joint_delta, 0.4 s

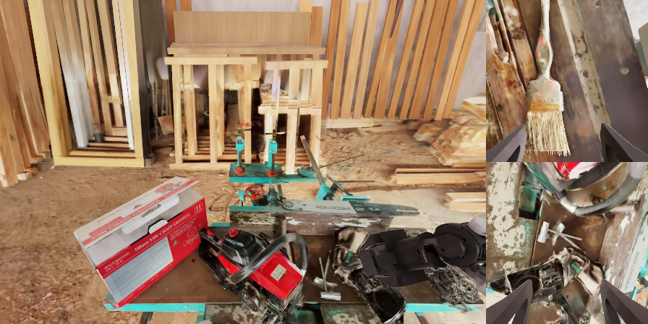R joints -18 -66 28 126 16 -27 64, 493 -238 310, 40 29 -87, 87 19 46, 59. L joints 14 45 -54 -120 -22 37 68, 305 41 100, -11 -40 -91, -96 27 0, 63. Torso joints -38. Base. Head 0 33. Camera 152 63 816, 83 1 -55, 1 -100 0

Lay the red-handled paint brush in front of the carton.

R500500500500500500500501 L500500500500500500500501 B509501501
